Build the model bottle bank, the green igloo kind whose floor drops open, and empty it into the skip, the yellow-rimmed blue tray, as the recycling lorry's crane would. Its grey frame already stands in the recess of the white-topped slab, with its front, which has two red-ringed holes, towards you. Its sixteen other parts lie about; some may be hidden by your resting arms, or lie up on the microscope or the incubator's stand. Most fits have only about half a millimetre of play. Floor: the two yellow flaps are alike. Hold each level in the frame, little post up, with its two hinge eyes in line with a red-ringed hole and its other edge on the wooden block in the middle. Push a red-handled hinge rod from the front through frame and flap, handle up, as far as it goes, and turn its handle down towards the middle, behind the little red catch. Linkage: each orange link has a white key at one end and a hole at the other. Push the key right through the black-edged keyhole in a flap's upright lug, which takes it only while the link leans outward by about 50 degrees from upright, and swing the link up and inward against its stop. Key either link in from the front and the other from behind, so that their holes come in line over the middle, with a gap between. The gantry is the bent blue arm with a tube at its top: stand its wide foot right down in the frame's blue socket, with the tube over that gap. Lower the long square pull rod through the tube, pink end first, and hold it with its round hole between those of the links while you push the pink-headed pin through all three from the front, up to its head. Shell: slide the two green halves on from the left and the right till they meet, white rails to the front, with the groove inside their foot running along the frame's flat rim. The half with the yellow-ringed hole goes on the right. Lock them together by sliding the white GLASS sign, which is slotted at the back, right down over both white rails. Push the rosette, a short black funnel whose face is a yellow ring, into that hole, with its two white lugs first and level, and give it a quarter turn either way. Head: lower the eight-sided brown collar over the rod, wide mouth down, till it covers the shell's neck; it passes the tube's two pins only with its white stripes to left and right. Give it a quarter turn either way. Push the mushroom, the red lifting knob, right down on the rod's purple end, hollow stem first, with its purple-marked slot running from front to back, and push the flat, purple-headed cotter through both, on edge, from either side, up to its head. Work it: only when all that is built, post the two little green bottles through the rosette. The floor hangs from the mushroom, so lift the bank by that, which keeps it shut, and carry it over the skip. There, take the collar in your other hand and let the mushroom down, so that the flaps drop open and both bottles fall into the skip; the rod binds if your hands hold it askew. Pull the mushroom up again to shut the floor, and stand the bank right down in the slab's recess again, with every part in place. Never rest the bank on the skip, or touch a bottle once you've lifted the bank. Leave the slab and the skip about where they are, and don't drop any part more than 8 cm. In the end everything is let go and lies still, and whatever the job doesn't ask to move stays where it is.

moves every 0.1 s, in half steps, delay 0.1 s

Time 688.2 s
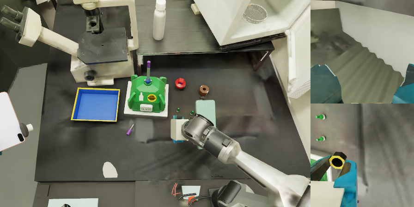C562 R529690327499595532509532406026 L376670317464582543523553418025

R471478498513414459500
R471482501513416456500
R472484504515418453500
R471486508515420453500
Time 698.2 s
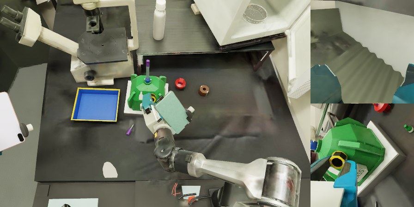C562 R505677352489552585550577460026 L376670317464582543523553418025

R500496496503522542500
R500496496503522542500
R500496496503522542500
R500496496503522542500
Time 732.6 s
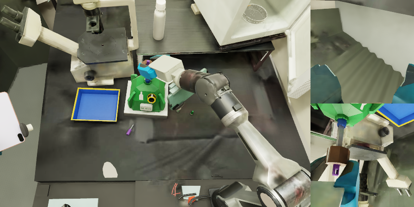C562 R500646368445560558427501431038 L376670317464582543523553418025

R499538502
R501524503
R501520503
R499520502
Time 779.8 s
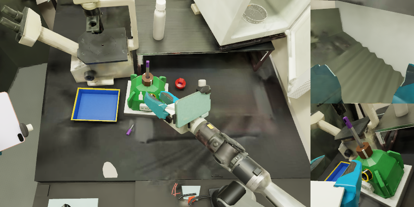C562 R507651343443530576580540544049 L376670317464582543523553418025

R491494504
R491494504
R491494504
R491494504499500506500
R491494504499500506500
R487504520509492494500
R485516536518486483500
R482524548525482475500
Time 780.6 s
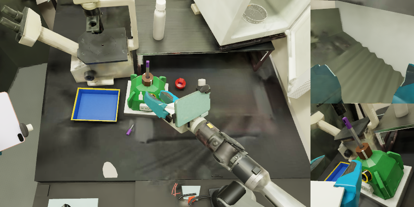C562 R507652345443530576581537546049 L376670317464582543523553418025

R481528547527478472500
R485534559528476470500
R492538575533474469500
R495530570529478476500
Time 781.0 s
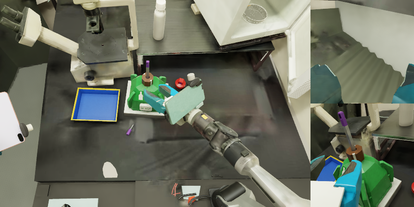C562 R506659353440531574579515559049 L376670317464582543523553418025

R496518556527482483500
R495498535518490494500
R495488520511494502500
R493482512505498503500
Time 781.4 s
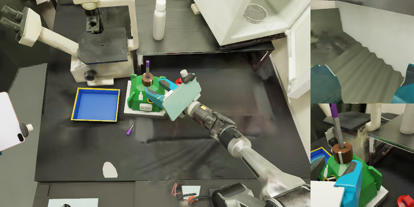C562 R506665360437530571574499567049 L376670317464582543523553418025

R494482510504498505500
R494486510
R495488509
R496488510
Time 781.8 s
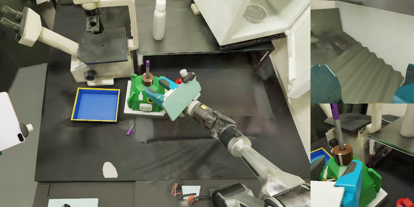C562 R506664361436529571574498568049 L376670317464582543523553418025

R496488510
R495488509
R495488509501500506500
R495488509
R495488509
R495488509
R495488509
R496488507
R499490506
R500494504
R501496503
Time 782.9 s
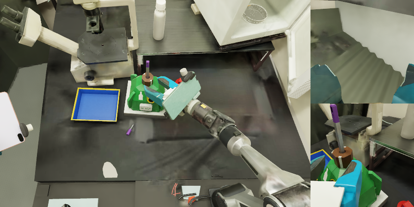C562 R505663361435528571573498568049 L376670317464582543523553418025

hold
R501498503
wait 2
R494500510
R487504518
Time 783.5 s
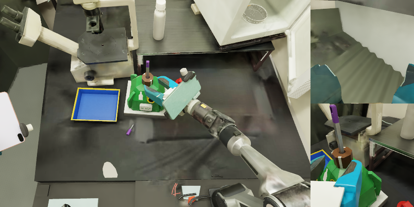C562 R505663362435528571574499568049 L376670317464582543523553418025

R489502514
R485502512
R484502511
R483504513
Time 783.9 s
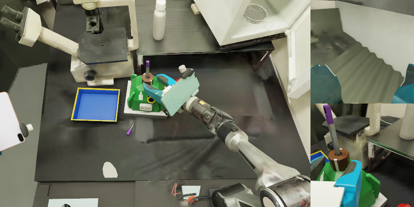C562 R504663364435528571574499568049 L376670317464582543523553418025

R485506512497500501500
R490506508
R495504504
hold
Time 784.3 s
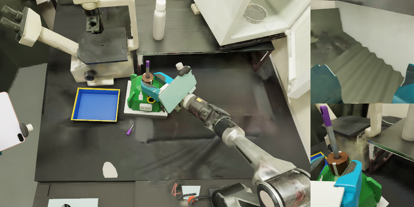C562 R502664366435528570573500568049 L376670317464582543523553418025

hold
R500504500
R500504500
hold
hold
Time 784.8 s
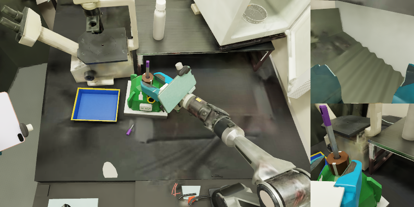C562 R502664366435529570573500568049 L376670317464582543523553418025

hold
hold
R495502504
R492502509
R491504511
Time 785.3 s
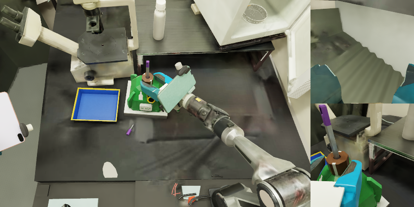C562 R501664367435529570573501568049 L376670317464582543523553418025

R494502506
hold
hold
hold
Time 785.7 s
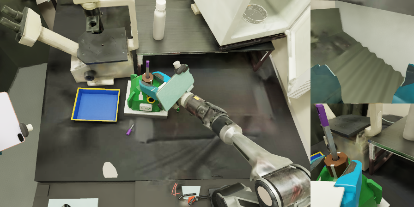C562 R500665368435529570573501568049 L376670317464582543523553418025

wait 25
R500500500500500500494
R500500500500500500494
R500500500500500500488
R500500500500500500488
R500500500500500500488
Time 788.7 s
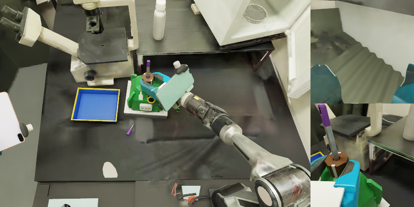C562 R500665368435529570573501568039 L376670317464582543523553418025

R500500500500500500488
R500500500500500500494
R500500500500500500494
R500500500500500500494
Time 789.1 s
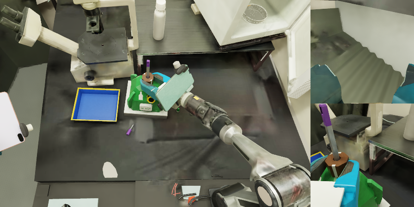C562 R500665368435530570573501568038 L376670317464582543523553418025

R500500500500500500504
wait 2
R499498502497510498500
R498496503492520498500
R502496504490516496500
R505498503494510499500
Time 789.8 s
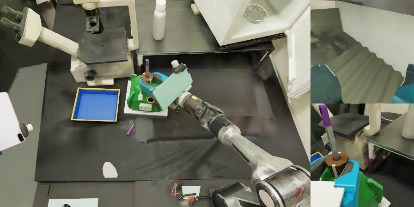C562 R500665368439533572576501564038 L376670317464582543523553418025

hold
hold
hold
hold
hold
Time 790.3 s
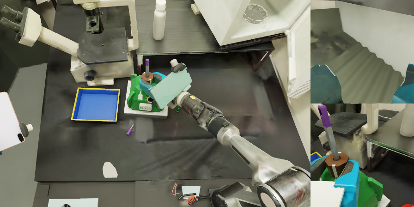C562 R500665368441534573578502563038 L376670317464582543523553418025

R502498501500508500500
R502496501497506501500
R503496502
R502496501
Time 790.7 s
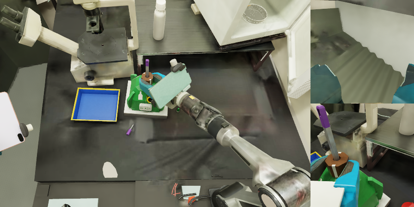C562 R500665368442535574579503561038 L376670317464582543523553418025

hold
R502496501
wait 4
R503496502496506500500
R503496502496506500500
R502496501
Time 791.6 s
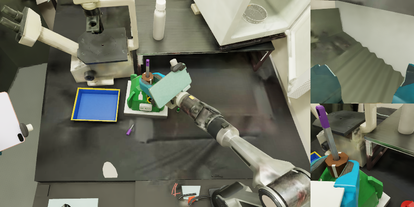C562 R500665368443536574580503560038 L376670317464582543523553418025

R502496501
R501496503
R501496503
R501496503
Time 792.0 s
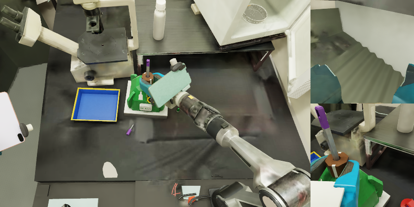C562 R500665368444537574581503559038 L376670317464582543523553418025

R501496503
R501496503
R501496503
R499496502
R500496500
R500496500
R500496500
R499496502
R503494502496506500500
R503494502496506500500
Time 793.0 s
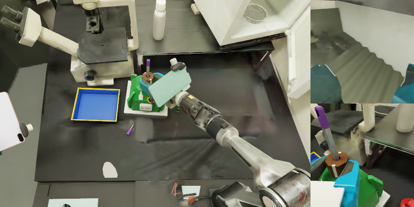C562 R500665368445538574581504558038 L376670317464582543523553418025

R502494501
R502496501
R502496501
R502496501
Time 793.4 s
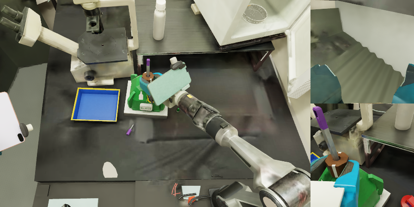C562 R501664368447539575583505556038 L376670317464582543523553418025

R500494500
R500494500
R502496501
R502496501
R500494500
R500496500
R500496500
R502496501
R500496500
R500496500503500499514
R500496500503500499512
R500496500503500499507
